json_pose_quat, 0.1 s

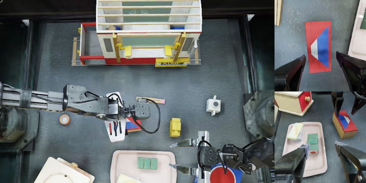R -126 -91 135, 9 92 -39, 99 -10 0, 45. L -11 71 76, -6 -21 -98, -99 -10 8, 59. Camera -147 20 976, 26 -1 -96, -2 -100 0
{"right": {"position": [-0.126, -0.091, 0.135], "rotation": [0.370, -0.619, -0.559, -0.410], "gripper": 0.045}, "left": {"position": [-0.011, 0.071, 0.076], "rotation": [0.097, 0.740, -0.663, 0.049], "gripper": 0.059}}

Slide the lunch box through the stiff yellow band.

{"right": {"position": [-0.100, -0.118, 0.137], "rotation": [0.393, -0.600, -0.539, -0.442], "gripper": 0.044}, "left": {"position": [-0.010, 0.080, 0.082], "rotation": [0.149, 0.743, -0.647, 0.080], "gripper": 0.060}}
